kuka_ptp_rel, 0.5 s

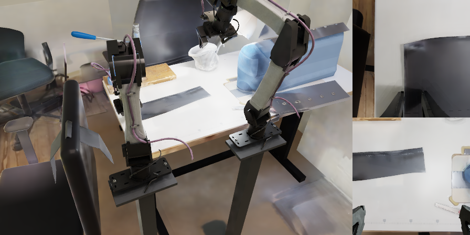R joints 15 76 90 -80 6 14, 276 -175 297, 43 0 -90, -1 -100 -1, 90. L joints -12 99 46 -15 -5 -12, 338 173 16, 37 1 -93, 2 -100 0, 16. Camera -612 381 802, 69 -32 -65, -41 -91 0

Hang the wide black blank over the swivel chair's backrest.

L: PTP_REL {A1 -0.50, A2 0.14, A3 0.09, A4 -0.24, A5 -0.37, A6 -0.07}
L: GRIP(0.0)
